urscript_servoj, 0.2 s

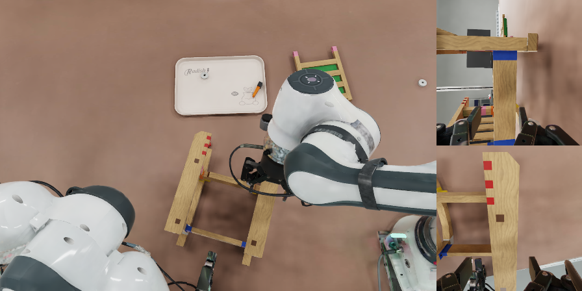R joints 36 -17 30 -142 31 123 64, 93 -95 235, -31 10 -95, -26 -97 -2, 73. L joints -88 53 -41 -117 87 65 -76, -43 47 80, 95 -26 -15, -15 4 -99, 48. Camera -82 7 1034, 35 2 -94, -1 -100 -2
servoj([0.6364, -0.2900, 0.5305, -2.4799, 0.5495, 2.1468, 1.1198]) # right
rq_move(36) # right
servoj([-1.5336, 0.9268, -0.7166, -2.0447, 1.5162, 1.1333, -1.3332]) # left
rq_move(110) # left

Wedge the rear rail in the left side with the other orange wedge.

servoj([0.6311, -0.3040, 0.5217, -2.4812, 0.5483, 2.1357, 1.1201]) # right
rq_move(37) # right
rq_move(108) # left
